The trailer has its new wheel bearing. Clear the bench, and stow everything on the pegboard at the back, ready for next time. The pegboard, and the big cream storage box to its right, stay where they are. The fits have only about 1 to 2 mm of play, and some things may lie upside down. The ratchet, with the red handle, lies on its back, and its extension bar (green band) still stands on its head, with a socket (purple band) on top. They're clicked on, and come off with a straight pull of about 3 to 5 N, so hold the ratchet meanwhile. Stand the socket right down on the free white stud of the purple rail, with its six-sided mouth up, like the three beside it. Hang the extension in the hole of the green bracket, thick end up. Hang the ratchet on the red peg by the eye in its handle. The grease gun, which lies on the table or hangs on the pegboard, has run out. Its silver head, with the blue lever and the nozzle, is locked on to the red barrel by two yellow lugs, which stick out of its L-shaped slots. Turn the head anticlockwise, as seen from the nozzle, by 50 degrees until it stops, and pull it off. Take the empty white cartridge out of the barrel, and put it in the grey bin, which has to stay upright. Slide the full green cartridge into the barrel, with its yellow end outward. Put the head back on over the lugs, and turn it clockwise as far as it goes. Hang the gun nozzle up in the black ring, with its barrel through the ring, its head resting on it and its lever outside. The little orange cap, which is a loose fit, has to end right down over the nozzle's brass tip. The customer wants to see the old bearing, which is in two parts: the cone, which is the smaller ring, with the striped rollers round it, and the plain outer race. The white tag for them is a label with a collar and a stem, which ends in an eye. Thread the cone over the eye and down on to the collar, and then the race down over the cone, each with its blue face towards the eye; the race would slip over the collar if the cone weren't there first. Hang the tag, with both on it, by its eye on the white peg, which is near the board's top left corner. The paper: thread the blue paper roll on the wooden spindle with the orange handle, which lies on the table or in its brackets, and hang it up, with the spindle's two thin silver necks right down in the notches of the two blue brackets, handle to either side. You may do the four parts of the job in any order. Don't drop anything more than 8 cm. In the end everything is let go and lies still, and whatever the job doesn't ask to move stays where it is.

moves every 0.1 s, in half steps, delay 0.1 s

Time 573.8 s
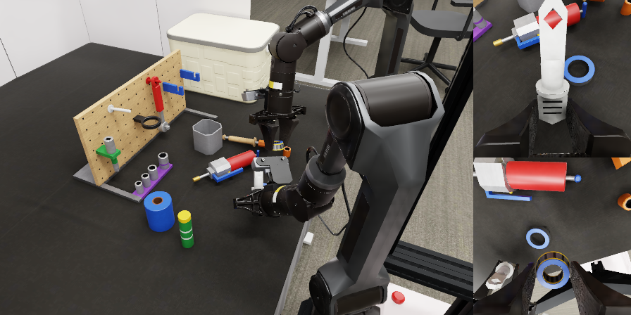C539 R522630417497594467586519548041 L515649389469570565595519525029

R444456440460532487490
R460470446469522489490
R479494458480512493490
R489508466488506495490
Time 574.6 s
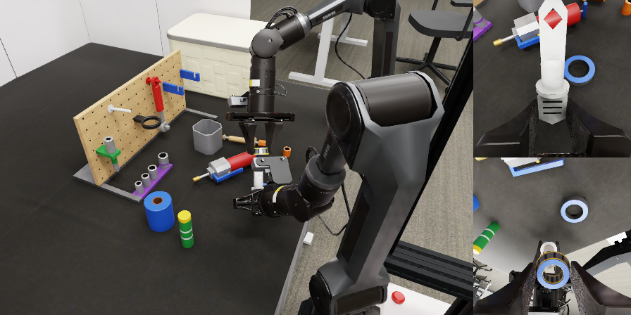C539 R515627406498586450593520530040 L515649389469570565595518525029

R497500495
R497500495
R497500495
R497500495
hold
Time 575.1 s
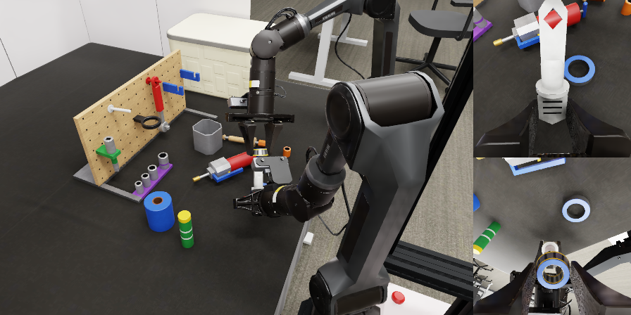C539 R515627405498586449594520529040 L515649389469570565595518525029

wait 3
R500500498
R497500497
R497500495
R497500495
R499500496
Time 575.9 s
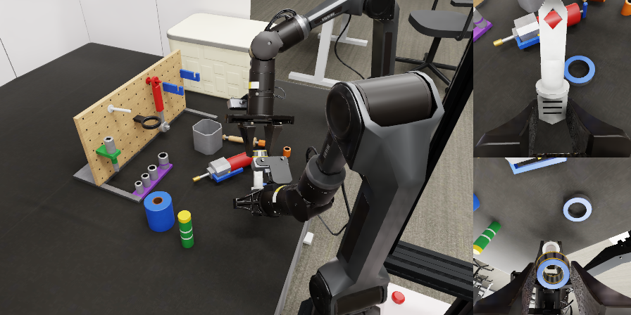C539 R514627404498586449594520529040 L515649389469570565595518525029

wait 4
R500502498
R499504496
R501508494
R500512492
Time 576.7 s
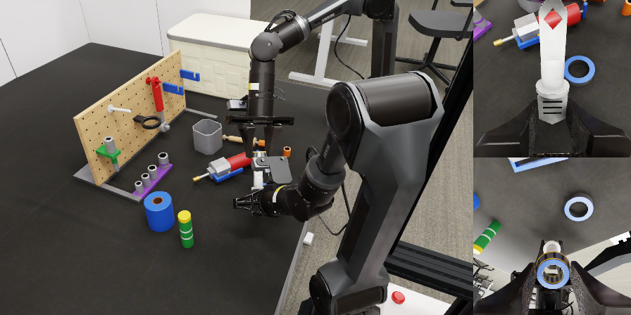C539 R514628404497586449594520529040 L515649389469570565595518525029

R500512492
R502514491
R504516491
R504516491
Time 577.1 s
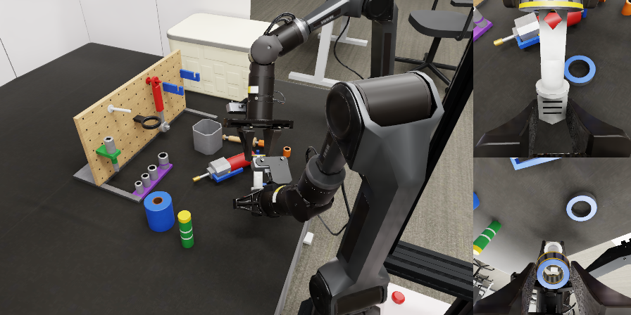C539 R514629402497586449593521529040 L515649389469570565595518526029

R504518491
R504518491
R504518493
R504518491
